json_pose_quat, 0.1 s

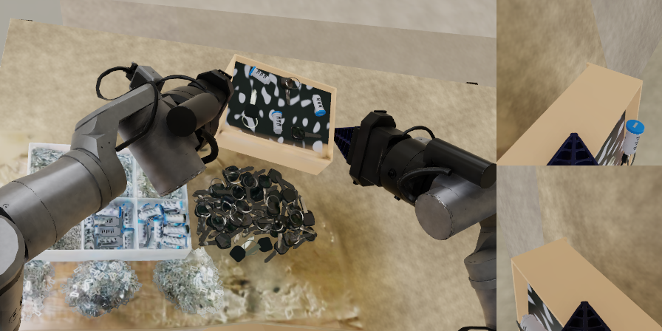R 570 -254 90, 70 16 -69, -69 -4 -72, 0. L 610 -51 91, 62 -48 -62, 57 -27 78, 0. Camera 154 220 849, 38 -35 -86, -8 -94 34
{"right": {"position": [0.570, -0.254, 0.090], "rotation": [0.320, -0.685, 0.614, -0.228], "gripper": 0.000}, "left": {"position": [0.610, -0.051, 0.091], "rotation": [0.406, 0.778, 0.450, 0.164], "gripper": 0.000}}

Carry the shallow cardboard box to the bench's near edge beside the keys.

{"right": {"position": [0.548, -0.264, 0.102], "rotation": [0.341, -0.688, 0.602, -0.220]}, "left": {"position": [0.574, -0.096, 0.102], "rotation": [0.424, 0.791, 0.418, 0.139]}}
